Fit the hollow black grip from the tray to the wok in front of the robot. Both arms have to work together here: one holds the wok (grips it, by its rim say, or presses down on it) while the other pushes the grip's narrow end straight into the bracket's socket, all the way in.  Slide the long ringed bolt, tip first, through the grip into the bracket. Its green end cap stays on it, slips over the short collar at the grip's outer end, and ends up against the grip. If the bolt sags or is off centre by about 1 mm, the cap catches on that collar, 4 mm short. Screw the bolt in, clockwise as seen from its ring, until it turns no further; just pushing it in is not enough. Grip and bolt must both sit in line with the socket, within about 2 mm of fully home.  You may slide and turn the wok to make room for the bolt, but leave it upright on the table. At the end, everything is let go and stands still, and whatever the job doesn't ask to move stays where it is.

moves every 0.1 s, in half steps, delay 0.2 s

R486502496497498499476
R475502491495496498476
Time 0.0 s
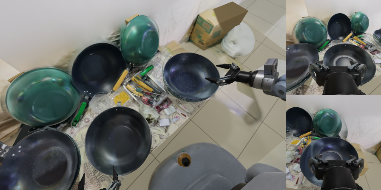C565 R585638350439555557568498574103e663586224 L459638242477557579596501527104e528563115

R438500480488488500482
R411500472481482499495
R384500464477478499500
R372500460477478499500
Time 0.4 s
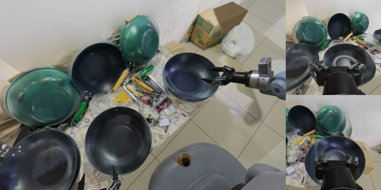C565 R578640347437560550564504577080e662587228 L459638242477557579596501527104e528563115

R365502456475476500500e555460671
R368506457472476500500e586408738
R377524452469472490500e545400755
R370530445468472488500e476416731
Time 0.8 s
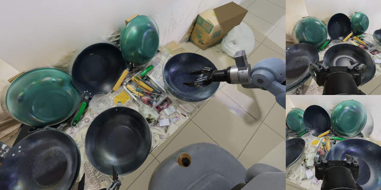C565 R551639339429565529552519583080e662587250 L459638242477557579596501527104e528563115

R377522457474474490500e430438689
R376514464475474493500
R378514470475476496500
R377514468476478498500
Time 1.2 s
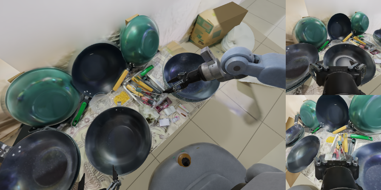C565 R525643327430571500537537585080e658572291 L459638242477557579596501527104e528563115

R391526470482482496500
R400536469486486496500e378490544
R414552466491494496500
R422562468
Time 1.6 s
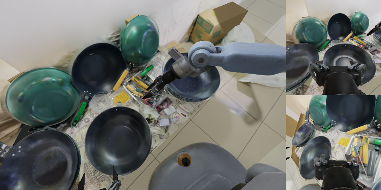C565 R500646318432570477524551583080e634568308 L459638242477557579596501527104e528563115

R437564466
R447558468e432504497
R465542483e449490508
R479526496
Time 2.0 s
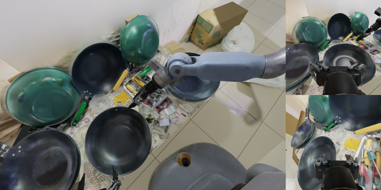C565 R484656310433569474523553582080e617572308 L459638242477557579596501527104e528563115

R493512504
R498504501
hold
hold
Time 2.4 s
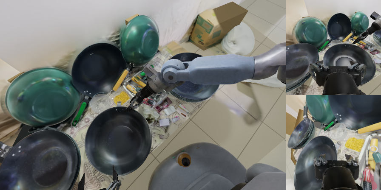C565 R481661308433570474524553582080e611571309 L459638242477557579596501527104e528563115

R499526494500498500460 L500500500500500500476
R499550487500498500460 L500500500500500500476
R501552481499500498460 L511502499499504503483
R500540484499502498460 L520504498498508505500
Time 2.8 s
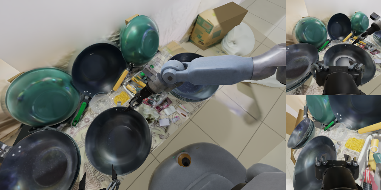C565 R480663307433570474523553582060e610571308 L459638242477557579596501527091e528562115

R498516492500500500461e488490507 L548512496498520513500
R500506496500500500473e490482515 L569516496496530518500
R501500506503500501491 L589526491493538520500
R501500506 L598528491495542524500
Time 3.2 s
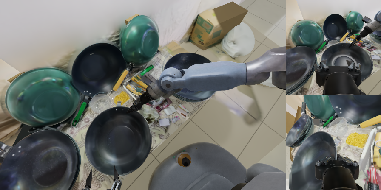C565 R480670304433570473523554581005e607573307 L465639242480556581598509517081e528560113

R501498506 L604528490495542524500
R501498506 L603530488493542525500
R511494503502506499497e514486513 L603526491493542525500
R519490501501512497497e531486515 L602522493495542524500
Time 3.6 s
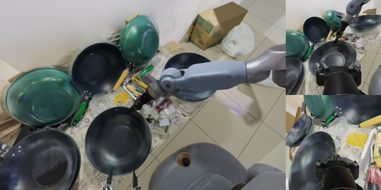C565 R480670304433570474523553581003e607572308 L484644241494557582595528487081e524554110

R544490493500524496497 L603522492495542524500
R566492486498536497497 L602522493495542524500
R588496469495548496498 L595524497497540523500
R597496459494554494498 L583528501497536520500
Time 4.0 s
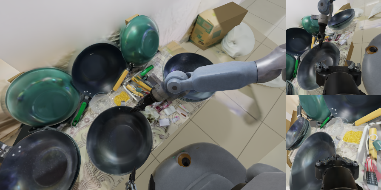C565 R486669304432571483535552577002e616571308 L504650239508561579580544458081e520551109

R599494444487550489497 L553536509498526513500
R600496437482544485498 L527542515499516510500
R586496436476534481498e566516454 L503536514498508505500
R577500434469526481498e550514458 L497526511
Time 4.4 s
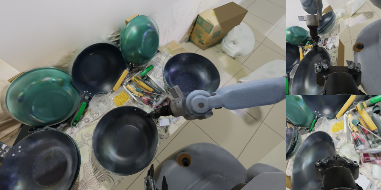C565 R505668296434575504564553556002e637576300 L518656239517564575562552441081e517553110

R551500453476518486498 L494514506
R533502470486512492498 L499506503
R518504483494506497498
R511504491
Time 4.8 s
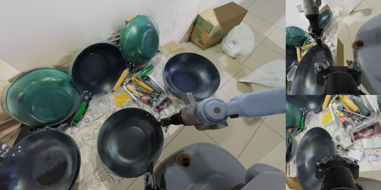C565 R517667286443582502577553535002e646578294 L518661241517565574560552440081e516558112

R507504496
R506504499
R506504499
R505504497
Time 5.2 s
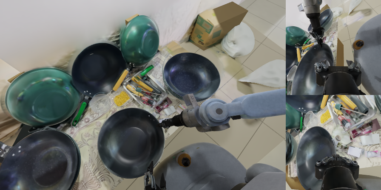C565 R519667285443582501578553533002e647578293 L518661241518565574560552440081e516558113

R505504497
R505504497
R504504500
R504504500
R503502501
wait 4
R502502499499498498527 L494518515500500500460
R502502499499498498527 L488536527500500500460
R493486504500500504521 L485536527501500502460
R494474501500500504506 L486528517501500502460
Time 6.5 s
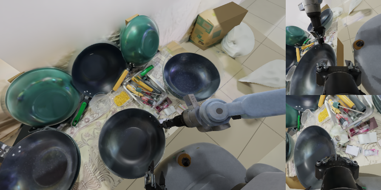C565 R521669285445584500579551533014e648578293 L518663243518565574561552440061e516560114

R509458508 L492514507500500500460
R515444514500498500500 L494506501500500500473
R505442541505492497500 L499500498500500500491
R493444561506486494500
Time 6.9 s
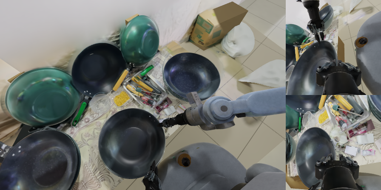C565 R523664287445584501579551533027e650575295 L516667246518565574561552440006e515565117

R477458593512480489500
R467474617517476486500e439486546
R455484628516474484500e420484550 L492496491496502505497
R457490632517476481500 L487492482492506509497
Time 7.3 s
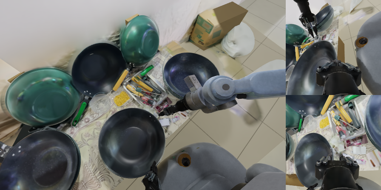C565 R523656300452588500578543545027e646570302 L516667246518564574561552440004e515565117

R456490637517476481500 L471496461487516514498
R457492632516474480500 L460504442485526518498
R462500629515478482500e388386582 L438506431488540516498
R468506626516478484500 L431506426493550508498
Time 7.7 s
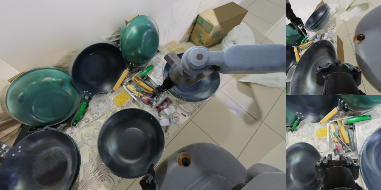C565 R515655325464593501572527564027e629564312 L511666242518569570552553433002e509561116

R486532614514484485500 L414508433494554506498
R492550596510490490500e403450511 L405508446495554507499
R503566567505496493500 L404508464498548508498
R506564556504500495500 L412510474497542506499e401478560
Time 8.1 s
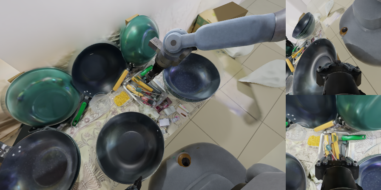C565 R509659346472596505565515575027e608546323 L498665230537573558522554418002e489552119

R503548530 L437508485496528505499e418476553
R502532515e467498494 L453506490496518505499
R497512506e473482501 L484512493498508501499
R495500503 L493518492e476490518
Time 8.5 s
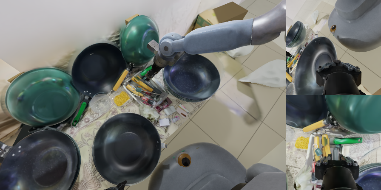C565 R510670356475597506565512575027e598547321 L484665226548574546499553415002e472548128

R495496498 L500516491e477486515
R493496495 L501508493
R493496495 L502504495
R492496493 L502504495
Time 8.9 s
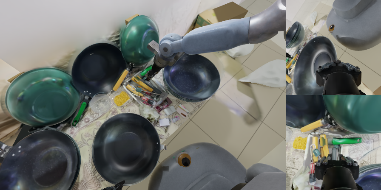C565 R510671357475597507565511575027e595545322 L483667226549575545497553415003e468547131

R492498493 L502504495
R495500496 L502504495
L502504495
L502504495
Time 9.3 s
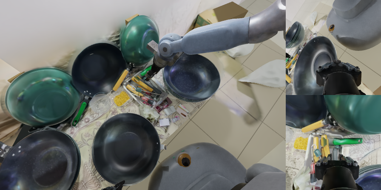C565 R509671356475597507564512576027e595545322 L483667226549575545497553415003e468547131

L502504495
L503504496
L501504497
L500504496
L503504496
R499506498 L503502496
R498514497 L503502496
R499528494 L503504496
R500540496 L502504495
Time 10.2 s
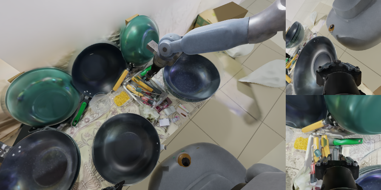C565 R509671356475597506564512576027e594545321 L483667226549575545497553415003e468547131

R502542499e473514485 L503502496
R503538501e473512485 L503502496
R503524505 L503502496
R503516505 L501504497
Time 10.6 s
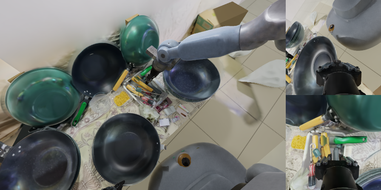C565 R509678355474596506564512576027e590549319 L483667226549575545497553415003e468547131

R501508502 L503504496
L503502496
L503502496
L503502496
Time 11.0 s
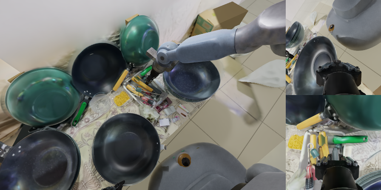C565 R509681355475597506564512576027e588550317 L483667226549575545496553415003e468547132

L503502496
L503502496
L503504496
L503504496
L503502496
L503502496
L503502496
L503502496
L503502496
R500500500500500500472 L503502496
R500500500500500500472 L503502496
R498500501500500500479 L503502496
R498498501500500500479 L503502496
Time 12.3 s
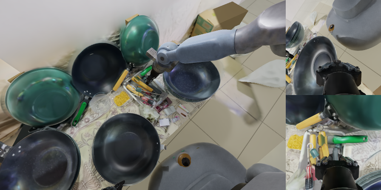C565 R509681355475597507564512576021e588550317 L483667226549575545496553415003e468547132

R498498501500500500479 L503502496
L503502496
L503502496
R500492500 L503502496
R500484500 L503502496
R499458498 L503502496
R497438495 L503502496
R495412480 L503502496
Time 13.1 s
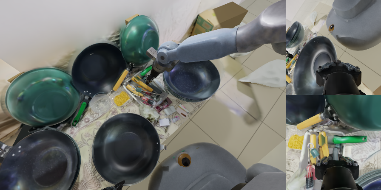C565 R510679355475597507565511576021e590548319 L483667226549575545496553415003e468547132

R497400463497498502490 L503502496
R508410433490490503490e546420534 L503502496
R516426411488486502490e540424526 L503502496
R538462389483480498490 L503502496
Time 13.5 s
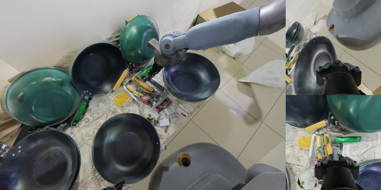C565 R510663351475597505565512575021e598537325 L483667226549575545496553415003e468547132

R547486372476474498490 L503502496
R557502365473472497490 L503502496
R557502369474474499490 L503502496
R556502367474474499490e512480505 L503502496
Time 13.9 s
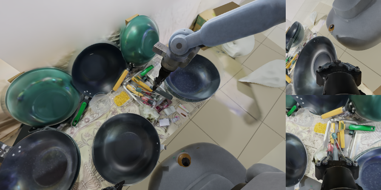C565 R518656329476596488553523582021e606528328 L483667226549575545496553415003e468547132

R558504366473474497490e495474503 L503502496
R558502371475474496490 L503502496
R556502372474474499490 L503502496
R557504369474474499490 L503502496
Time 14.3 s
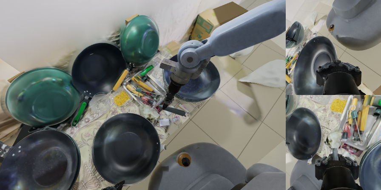C565 R529656303482592466538538584021e608525329 L483667226549575545496553415003e468547132

R562506369473474497490e477504497 L503502496
R547506375477478497490e463506496 L503502496
R530506389482480496490 L503502496
R507508411486488499490 L503502496
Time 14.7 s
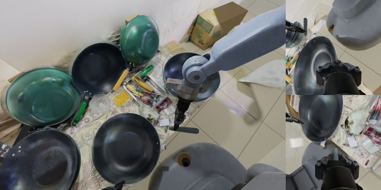C565 R540657278491585448524553581021e606526328 L483667226549575545496553415003e468547132

R493512430493494499490 L503502496
R486508459e447492491 L503502496
R484502472e441476489 L503502496
R495502496 L503502496
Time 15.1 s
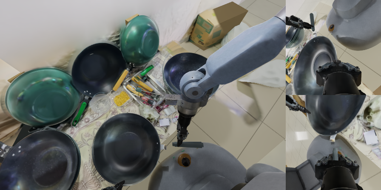C565 R542659262495580441519559579021e599530327 L483667226549575545496553415003e468547132

L503502496
L503502496
L503502496
L503502496
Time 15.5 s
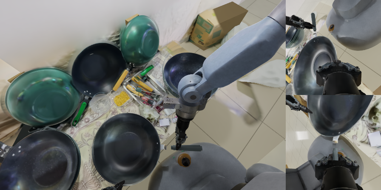C565 R540660260496581441518559579021e592527326 L483667226549575545496553415003e468547132

L503502496
L503502496
L503502496
L503502496
L503502496
L503502496
L503502496
L503502496
R496500500 L503502496
R492500502 L503502496
R483502503499498498490e460488490 L503502496
R479504503e451488486 L503502496
R477508508 L503502496
R484508509 L503502496
R484506500 L503502496
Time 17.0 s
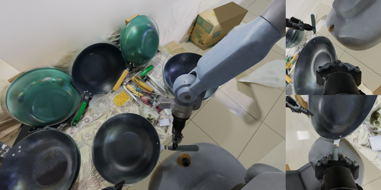C565 R537660260497580440518559578021e586525324 L483667226549575545496553415003e468547131

R483506498e474502490 L503502496
R485506502e476498490 L503502496
R488504502 L503502496
R492502502 L503502496
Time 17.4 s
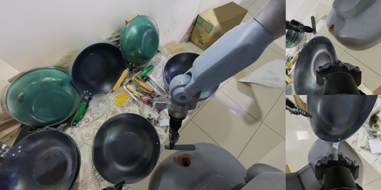C565 R534661260497580440518559579021e583526323 L483667226549575545496553415003e468547131

R495500503 L503502496
R497500502 L503502496
R497500502 L503502496
R497500502 L503502496
R497500502 L503502496
R497500502 L503502496
R497500502 L503502496
R497500502 L503502496
R497500502 L503502496
L503502496
L503502496
L503502496
R498500501500500500516 L503502496
R500500500500500500516 L503502496
R498492505500500500514 L503502496
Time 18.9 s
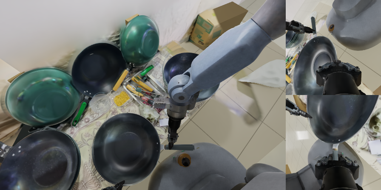C565 R533662260497580440518559579021e582526322 L483667226549575545496553415003e468547131

R508486507499500498505 L503502496
R507470521502500499500 L503502496
R510458534e508454507 L503502496
R497458559510500506500 L503502496
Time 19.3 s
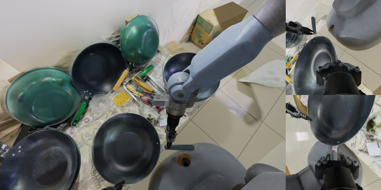C565 R531660263495581441518559579035e582523322 L483667226549575545496553415003e468547131

R488468580519502510500 L503502496
R474482597531504515500 L503502496
R462494608539504520500 L503502496
R457498611540504521500 L503502496
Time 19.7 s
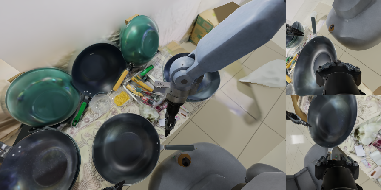C565 R527652278489586451516550585035e586514324 L483667226549575545496553415003e468547131

R456502614541504523500e538498511 L503502496
R456504614542506522500e542514513 L503502496
R453504609541508523500 L503502496
R450508599537504521500 L503502496
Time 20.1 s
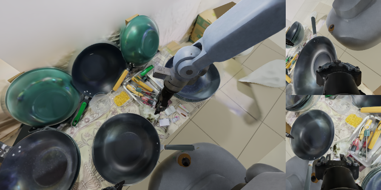C565 R515652304471594481513524596035e591510326 L483667226549575545496553415003e468547131

R457516602536504519500e519548505 L503502496
R457534595526504513500e513568502 L503502496
R460550580514504508500 L503502496
R462554567509502504500 L503502496
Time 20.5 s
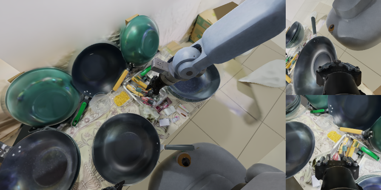C565 R503653327456589508515499599035e593516327 L483667226549575545496553415003e468547131

R469556554 L503502496
R481544536e491556489 L503502496
R491530525e503546494 L503502496
R502518508 L503502496
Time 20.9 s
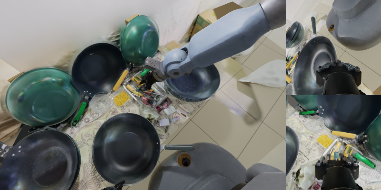C565 R495662340453587513517494598036e589527325 L483667226549575545496553415003e468547131

R508512498 L503502496
R507506492 L503502496
R508508491 L503502496
R508508491 L503502496
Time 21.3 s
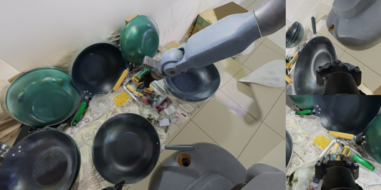C565 R494664343453587514518494598036e590532324 L483667226549575545496553415003e468547131

R508508491 L503502496
R507506492 L503502496
R503504494 L503502496
R503502496 L503502496
L503502496
L503502496
